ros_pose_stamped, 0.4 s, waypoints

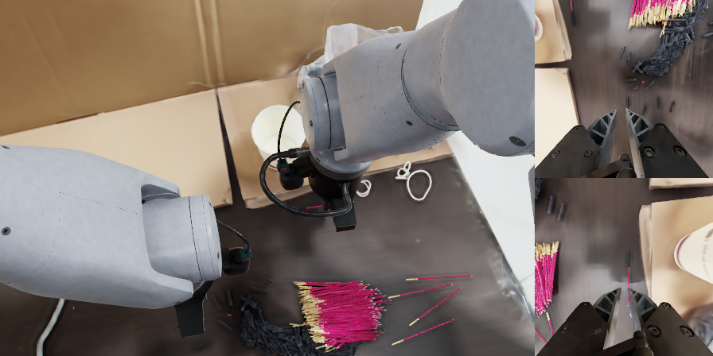R 415 -131 26, -1 0 -100, 100 0 -1, 9. L 320 73 63, 14 0 -99, -99 -2 -14, 13. Camera 100 7 845, 41 -6 -91, -16 -99 0
right_pose: {position: {x: 0.4145, y: -0.1312, z: 0.0260}, orientation: {x: -0.707, y: -0.707, z: 0.002, w: 0.002}}
right_gripper: {position: 0.0092}
left_pose: {position: {x: 0.3202, y: 0.0734, z: 0.0632}, orientation: {x: -0.712, y: 0.699, z: -0.051, w: 0.048}}
left_gripper: {position: 0.0125}

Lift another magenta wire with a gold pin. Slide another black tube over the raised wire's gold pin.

right_pose: {position: {x: 0.3812, y: -0.1705, z: 0.0545}, orientation: {x: -0.708, y: -0.706, z: 0.000, w: 0.001}}
right_gripper: {position: 0.0081}
left_pose: {position: {x: 0.3163, y: 0.0785, z: 0.0412}, orientation: {x: -0.720, y: 0.694, z: -0.010, w: 0.007}}
left_gripper: {position: 0.0115}
